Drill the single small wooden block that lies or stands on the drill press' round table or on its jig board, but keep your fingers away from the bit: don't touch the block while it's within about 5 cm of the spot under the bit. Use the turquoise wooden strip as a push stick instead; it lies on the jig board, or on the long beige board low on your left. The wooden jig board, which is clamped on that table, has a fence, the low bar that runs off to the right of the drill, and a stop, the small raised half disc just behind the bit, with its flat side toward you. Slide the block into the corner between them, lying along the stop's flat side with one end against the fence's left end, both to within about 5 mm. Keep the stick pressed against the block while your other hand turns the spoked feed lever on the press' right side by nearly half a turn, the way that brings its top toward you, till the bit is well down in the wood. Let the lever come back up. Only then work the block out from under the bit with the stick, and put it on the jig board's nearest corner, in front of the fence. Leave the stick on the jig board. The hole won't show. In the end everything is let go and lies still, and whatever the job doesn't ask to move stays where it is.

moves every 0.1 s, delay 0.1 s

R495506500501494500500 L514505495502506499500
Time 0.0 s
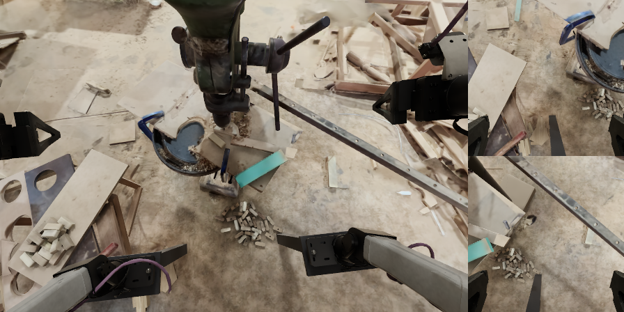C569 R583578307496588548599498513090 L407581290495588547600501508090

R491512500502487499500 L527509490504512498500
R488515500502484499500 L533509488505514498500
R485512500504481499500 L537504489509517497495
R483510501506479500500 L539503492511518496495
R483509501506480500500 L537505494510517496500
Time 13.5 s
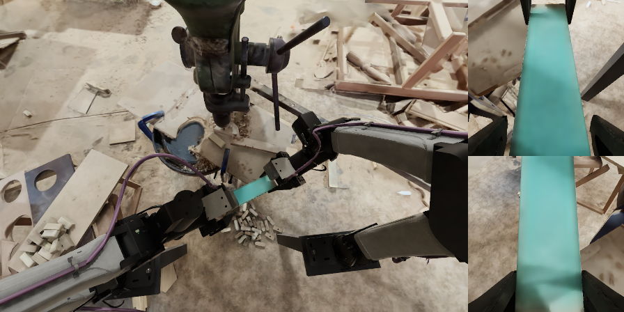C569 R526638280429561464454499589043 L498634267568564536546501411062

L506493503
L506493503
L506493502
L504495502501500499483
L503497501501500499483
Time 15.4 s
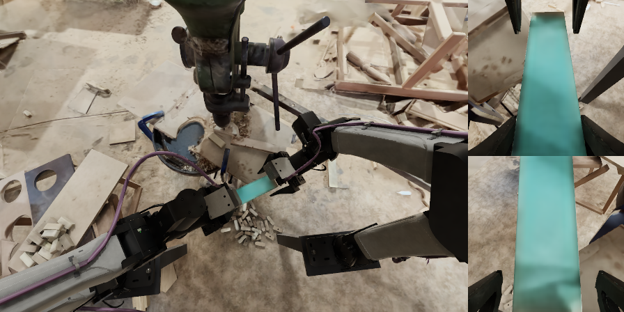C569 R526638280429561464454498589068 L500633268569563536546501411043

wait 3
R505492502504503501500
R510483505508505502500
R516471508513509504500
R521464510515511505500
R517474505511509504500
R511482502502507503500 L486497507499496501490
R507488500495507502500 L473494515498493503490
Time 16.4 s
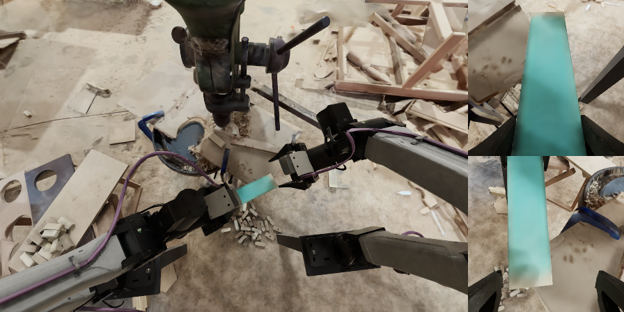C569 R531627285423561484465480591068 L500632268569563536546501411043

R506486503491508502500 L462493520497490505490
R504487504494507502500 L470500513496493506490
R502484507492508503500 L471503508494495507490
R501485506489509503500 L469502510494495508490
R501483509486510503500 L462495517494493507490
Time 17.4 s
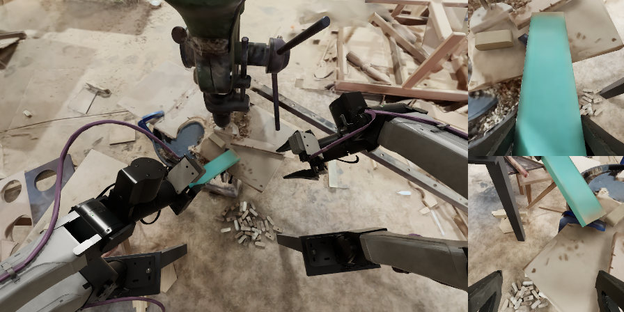C569 R534618289418555485482499598068 L475627283551571548568501427043

R501488505486508502500 L475494508495497505490
R501488505485509502500 L472496509494496506490
R502485507483511503500 L465493515493493506490
R502482510480513503500 L477505515491495509490
R502480510477515503500 L491522511486499511490
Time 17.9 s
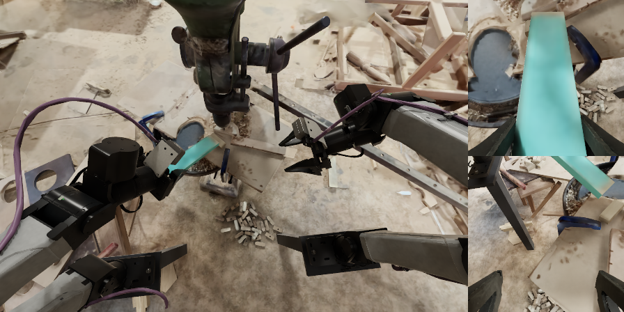C569 R534613292416552486492515599068 L463623291540575552577503436043

R501478511475515504495 L503530507485502511490
R502477510474516504495 L506526507488502510490
R502476510473516504500 L506512504493502506490
R502476510473517504500 L503504502497502504490
R501477509474516504500 L500501499498501502490
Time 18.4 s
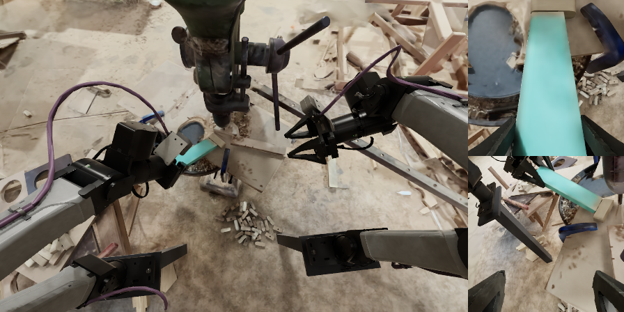C569 R535604297412545489509540591064 L463631295532585542577502436043

R501480508476514504500 L499502498498501502490
R501483507479512503500 L499502497498501502490
R501489505485509503500 L499502497498501502490
R501491504488507502500 L500502498498501502490
R501492504489507502500 L500501499
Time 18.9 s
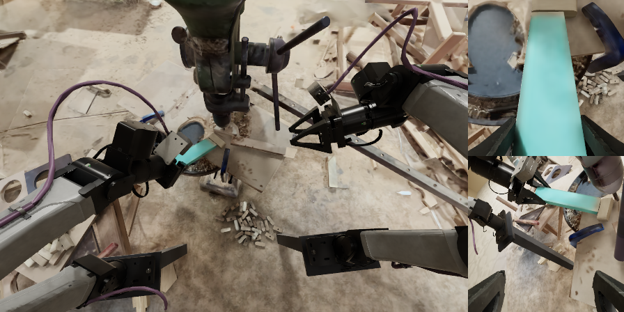C569 R535598300409540492520561577064 L463631295531585541577503436043

R501490506490507502500
R501489506490507502500
R501488506491507502500
R501490505493506502500
R501492504495504502500
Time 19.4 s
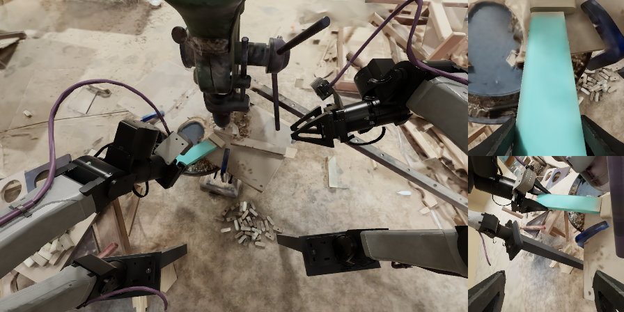C569 R535595301408539493524570567064 L463631294531586540576503436043

R501494503498502502500
R501494503
R501496503
R501498503
R500499503
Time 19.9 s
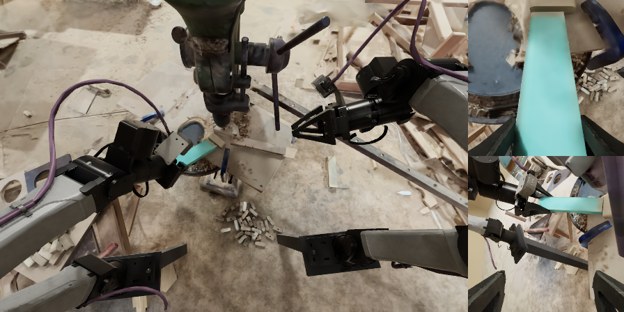C569 R535594301407537494525572564064 L463631294531586540576503436043

R500499502
hold
hold
hold
hold
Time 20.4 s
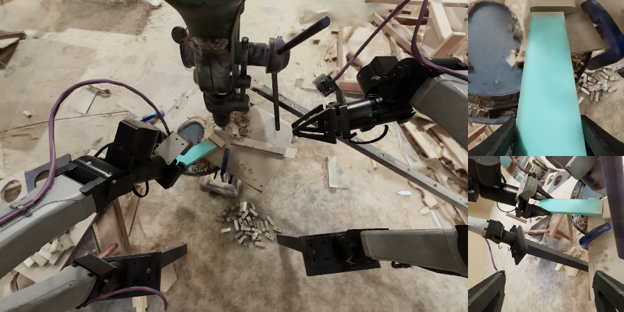C569 R535593302407537494525573564064 L463631294531586540576503436043

hold
R501493504494505500500 L503501502499497501490
R501485506487509501500 L506502503499493501490
R501478508481513502495 L508500507499492501490
R501473507479514503495 L508498511499492500490
R501471506478515503500 L507497510500487499490
R501468505478515503500 L507497504500482499490
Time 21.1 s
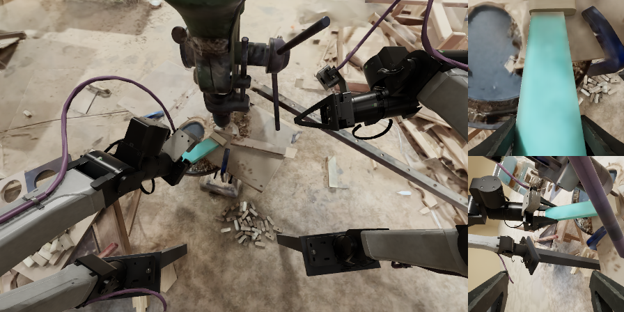C569 R536589305406535498530582549059 L466631296528587540578503438043

R501467504478516503500 L510499497500481499490
R501467504477516503500 L511498497500481498490
R501468503477516503500 L510498499501481498490
R501467504477516503500 L510498499501480498490
R501467504477516504500 L510499499502481498490
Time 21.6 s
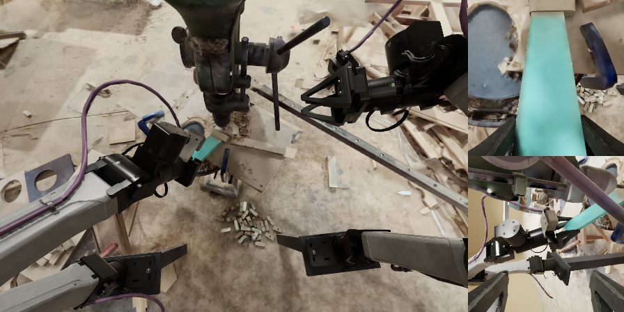C569 R536578308406533507533593513059 L472630295521587545588503452043

R501467504477516503500 L510500499502481498490
R501468503477516503495 L511500499503483499490
R501468503478516502495 L513500499503485499490
R502469502478516502500 L511500497502490499490
R502470503478517501500 L507501497502494500490
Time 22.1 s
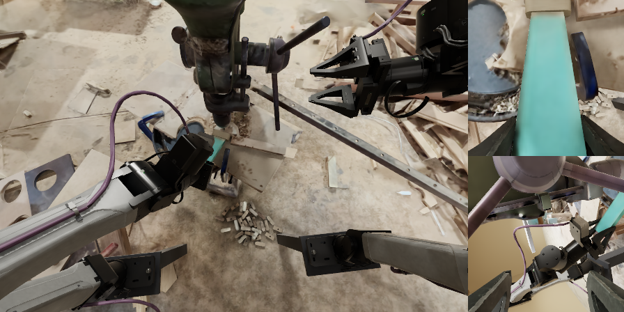C569 R536567310406531514528594481055 L479631293516586549594503465043

R502470503478517500500 L502501500501497500490
R502471502478517500500 L500501502
R502471502478518500500 L499500503
R502475501476518500500 L498499502
R501485499482513499500 L498499502
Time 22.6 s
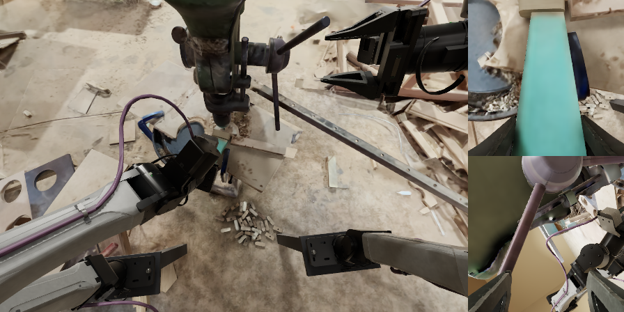C569 R537555313408532523518585451055 L481631292515586549594502467043

R500487499483512498500 L498500501
R500491501484511498500 L498500501
R500490502485511498500 L498500501
R500496502489508498500 L498500501
R500498502490508498495
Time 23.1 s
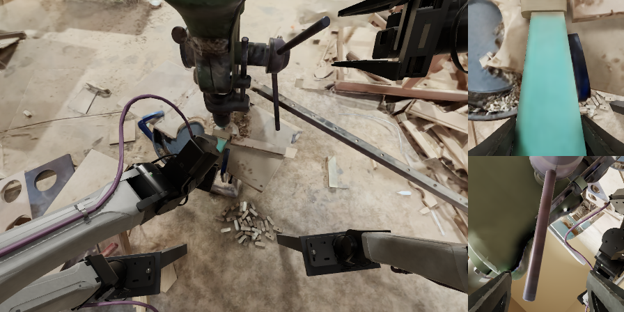C569 R538545312411536528507573432055 L481631293515585550595502468043

R500499502491507497495
R500497503491507497500
R500495502492507497500
R501496502492507498500
R501498502493506498500
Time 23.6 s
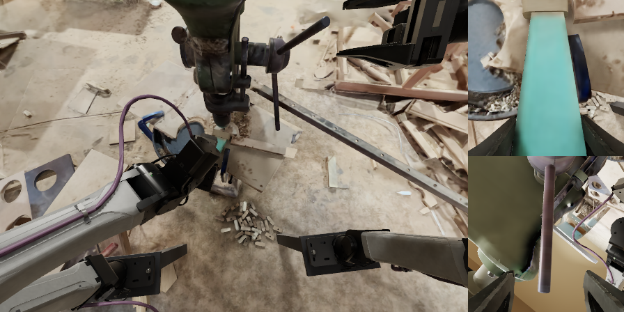C569 R538542313413538530502564423050 L481631293514585550595503469043

R500501502495505497500
R500503502497504497500
R500504502499503496500
R500504502500502496500
R500503503501502496500
